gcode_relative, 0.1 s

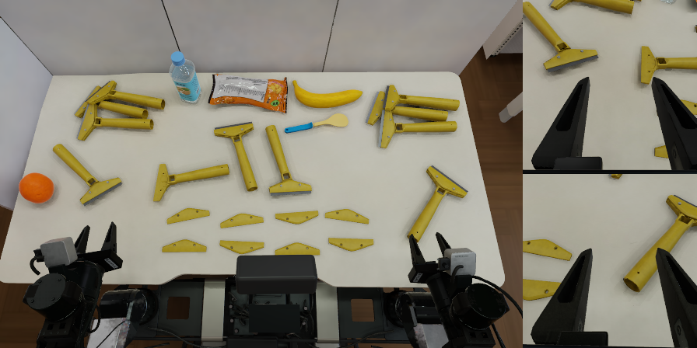R 135 -322 119, 93 6 -35, 6 -100 0, 52. L 144 344 162, 93 8 -35, 14 -98 14, 53. Camera -3 2 857, 36 2 -93, 1 -100 -2

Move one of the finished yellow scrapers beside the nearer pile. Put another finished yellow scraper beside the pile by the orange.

T1 G91 G1 X8.4 Y-2.1 Z1.5 A1.6 B6.1 C-1.8 S51.7
T2 G91 G1 X16.6 Y2.9 Z6.8 A-1.3 B4.9 C1.2 S51.8
